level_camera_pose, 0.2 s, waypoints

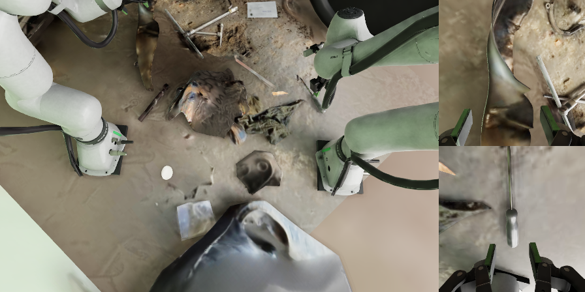R 420 951 496, 12 97 -21, 88 0 48, 49. L -332 913 849, 20 93 30, 96 -25 15, 90. Camera 1041, 1 96 27, 100 -1 0
R605738374512597479588500548049 L417728462520593530596475515090

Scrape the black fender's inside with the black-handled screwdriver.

R606744372512597478588500548050 L418734464520593530596475515091
